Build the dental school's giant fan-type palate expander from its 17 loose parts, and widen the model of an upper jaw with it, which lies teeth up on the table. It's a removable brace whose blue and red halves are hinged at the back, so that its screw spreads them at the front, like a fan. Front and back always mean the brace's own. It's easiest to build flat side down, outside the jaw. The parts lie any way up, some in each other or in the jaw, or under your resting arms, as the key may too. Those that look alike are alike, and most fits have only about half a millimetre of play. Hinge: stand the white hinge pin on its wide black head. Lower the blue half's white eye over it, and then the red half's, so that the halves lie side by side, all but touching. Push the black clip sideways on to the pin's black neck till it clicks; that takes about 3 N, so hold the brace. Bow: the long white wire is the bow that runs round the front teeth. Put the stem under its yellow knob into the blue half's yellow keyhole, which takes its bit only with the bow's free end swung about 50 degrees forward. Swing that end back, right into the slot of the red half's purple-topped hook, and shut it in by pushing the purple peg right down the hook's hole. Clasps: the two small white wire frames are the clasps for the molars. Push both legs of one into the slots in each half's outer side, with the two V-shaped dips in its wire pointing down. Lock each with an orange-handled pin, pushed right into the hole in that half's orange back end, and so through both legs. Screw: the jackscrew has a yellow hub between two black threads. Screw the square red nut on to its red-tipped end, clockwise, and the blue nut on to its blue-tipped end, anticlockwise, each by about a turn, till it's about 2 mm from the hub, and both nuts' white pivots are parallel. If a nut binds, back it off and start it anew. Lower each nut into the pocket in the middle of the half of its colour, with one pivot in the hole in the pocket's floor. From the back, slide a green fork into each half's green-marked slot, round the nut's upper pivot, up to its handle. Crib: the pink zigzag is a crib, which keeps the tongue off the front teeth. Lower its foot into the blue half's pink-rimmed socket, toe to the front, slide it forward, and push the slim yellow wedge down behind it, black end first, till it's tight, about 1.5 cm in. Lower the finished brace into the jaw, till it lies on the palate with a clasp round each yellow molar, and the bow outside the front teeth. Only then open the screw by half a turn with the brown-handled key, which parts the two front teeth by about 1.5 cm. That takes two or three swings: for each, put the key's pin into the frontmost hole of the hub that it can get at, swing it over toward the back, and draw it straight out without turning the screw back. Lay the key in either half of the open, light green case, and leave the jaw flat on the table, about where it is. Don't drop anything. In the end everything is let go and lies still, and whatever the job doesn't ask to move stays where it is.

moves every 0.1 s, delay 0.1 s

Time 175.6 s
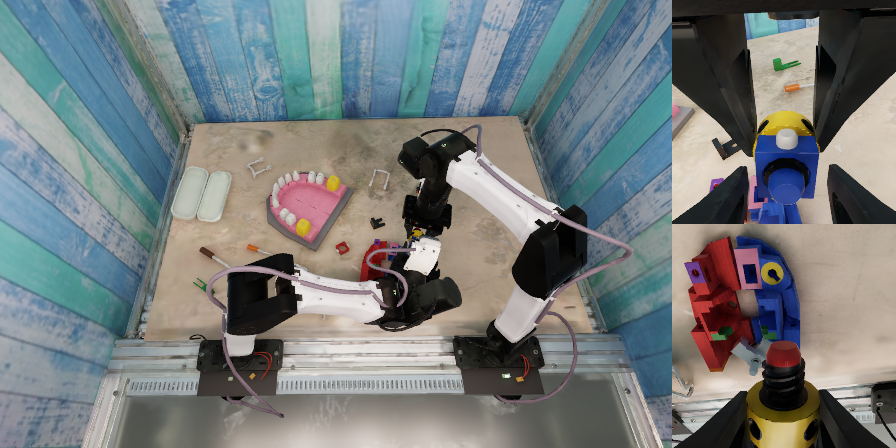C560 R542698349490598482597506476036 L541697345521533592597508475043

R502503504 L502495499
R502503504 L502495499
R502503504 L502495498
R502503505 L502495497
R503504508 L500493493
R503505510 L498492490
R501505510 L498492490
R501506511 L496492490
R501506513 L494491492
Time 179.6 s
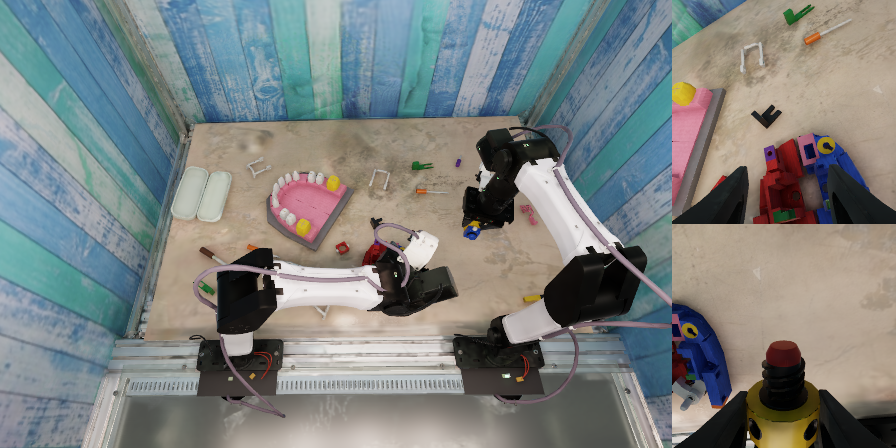C560 R578693354491600503597509476036 L531697344510556582586537464043

R542493485510496494490 L486514508485508516500
R540494484509496494490 L486513507485508515500
R540494483509497493490 L486513507484508514500
R540494483509498492490 L485515505484509514500
R537495484508498492490 L485515505484509513500
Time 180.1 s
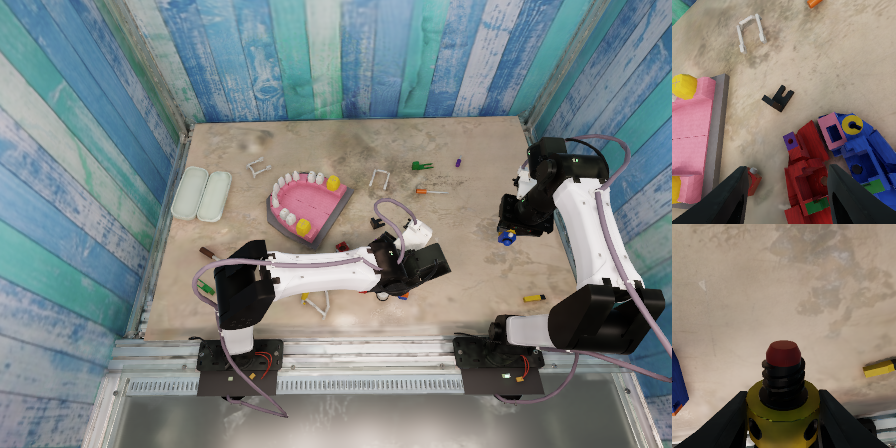C560 R596690348498599513597505475036 L526700349505568573578543454044

R533496485507499493490 L483517505481510514500
R529497486506500493490 L481517506479510514500
R518499491505499495490 L478519506476511514500
R508499495504498496490 L476523504474512515500
R501500499504497497490 L475527501472513514500
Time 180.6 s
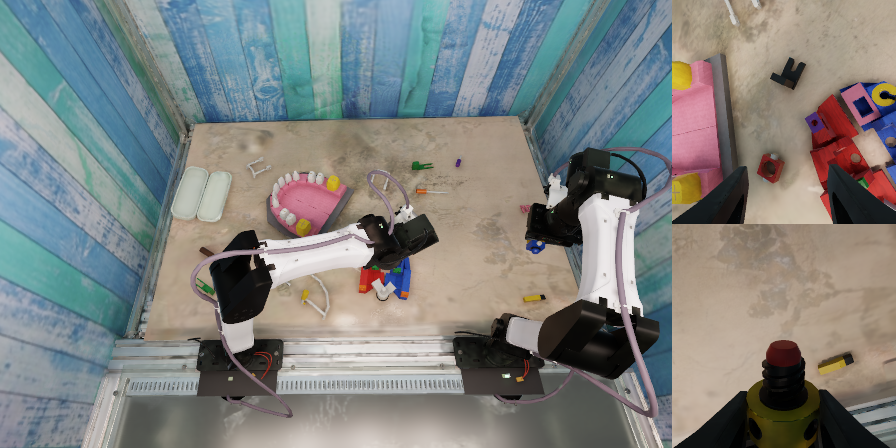C560 R607689344504598517596501472036 L518702354500581559569543441044

R500501500504498498490 L476530499471514513500
R500501500504499498490 L477533497470515510500
R499500500504499498490 L479535495468515509500
R500499500503499499490 L479535494467515506500
L482533494468514504500
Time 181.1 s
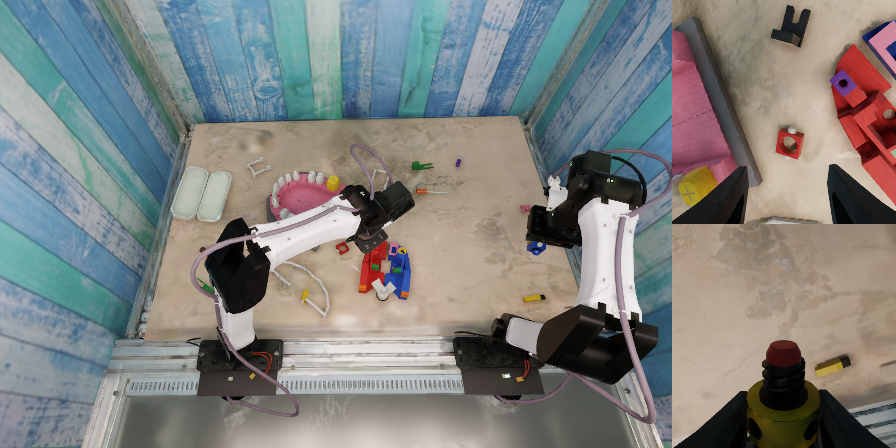C560 R607689343505598520596500474036 L508706359497594535559530425044

L487528490474512502500
L490525489477510500500
L492523489478509499500
L492522491479508499500
L492522493481506499500
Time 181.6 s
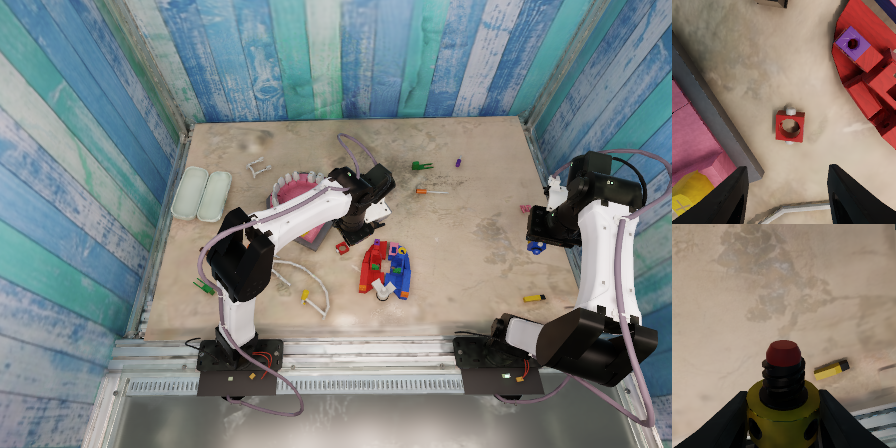C560 R607689344506598520597500474036 L502711360498599516552514416044

L494520492483505499500
L495519492485504499500
L496518494486503499500
L495518495487502499500
L496517494488501499500
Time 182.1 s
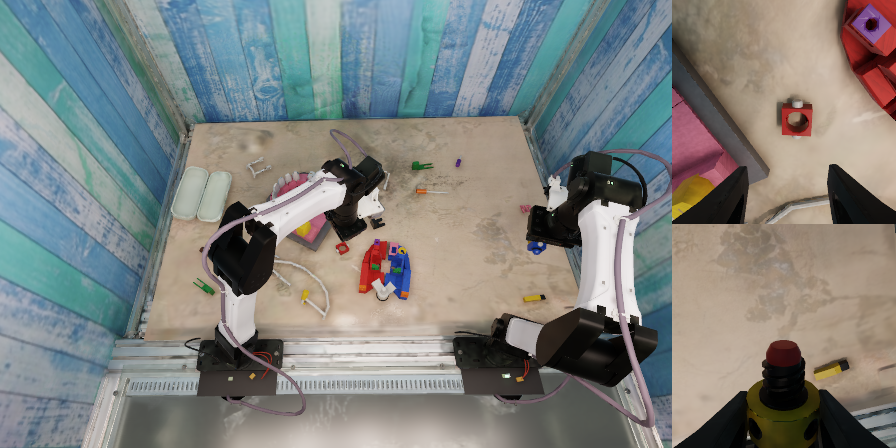C560 R607689344506598520597500474036 L499712362499600510551509414044

L498516492489502499500
L500515491489502499500
L501515490490502499500
L500515490490502499500
L500516491490502500500
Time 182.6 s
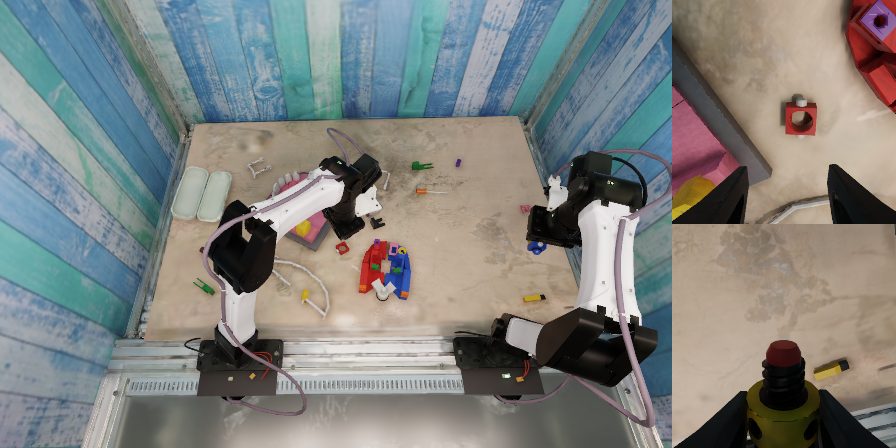C560 R607689344506598520597500474036 L499713362500600508551507414044

L500514491491501500500
L500510492493501500500
L501503495497501499500
L500500497
hold
